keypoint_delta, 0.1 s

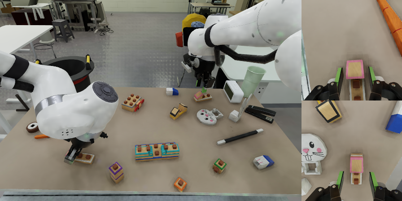R 266 481 715, 0 100 0, -30 0 96, 50. L -273 534 357, -49 87 8, 17 1 98, 50. Camera 562, 1 62 78, 100 -1 0

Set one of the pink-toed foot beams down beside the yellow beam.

R499501500500499504503499495 L497506500499500496501500505
